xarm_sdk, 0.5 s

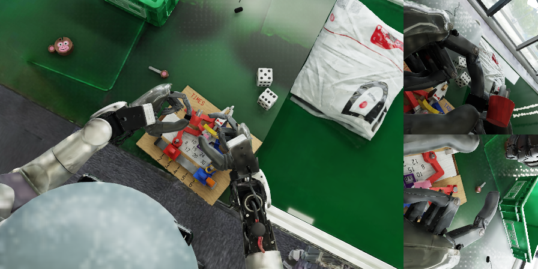R 393 24 220, -10 99 4, 100 10 2, 45, tips 94 93 104, 39 153 136, 15 103 70, -4 109 76, -20 104 68. L 385 71 264, 4 -99 -16, -97 0 -25, 9, tips 90 -113 94, 40 -129 128, 15 -102 70, -3 -112 70, -17 -107 70. Camera 141 -94 1157, 24 13 -96, 47 -88 0
right.set_servo_cartesian([393.0, 24.3, 219.7, 30.1, -87.5, -114.5])
right.set_gripper_position(424)
right.move_thumb(94.4, 92.9, 104.4)
right.move_index(39.5, 153.4, 136.1)
right.move_middle(14.8, 103.2, 69.6)
right.move_ring(-3.6, 108.7, 76.2)
right.move_little(-19.6, 104.4, 68.1)
left.set_servo_cartesian([384.9, 70.7, 263.8, -122.6, -73.0, -146.4])
left.set_gripper_position(84)
left.move_thumb(90.3, -113.0, 94.3)
left.move_index(39.7, -129.4, 128.0)
left.move_middle(15.2, -101.6, 70.0)
left.move_ring(-2.6, -112.0, 70.2)
left.move_little(-17.0, -107.0, 70.0)

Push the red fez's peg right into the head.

right.set_servo_cartesian([388.1, 10.1, 213.1, -57.0, -73.0, -28.4])
right.set_gripper_position(382)
right.move_thumb(94.1, 93.7, 104.4)
right.move_index(39.5, 152.9, 136.1)
right.move_middle(14.8, 103.2, 69.7)
left.set_servo_cartesian([385.2, 71.7, 272.1, -125.4, -51.4, -140.5])
left.set_gripper_position(0)
left.move_thumb(90.3, -112.9, 94.3)
left.move_index(39.7, -129.5, 128.0)
left.move_middle(15.2, -101.6, 70.1)
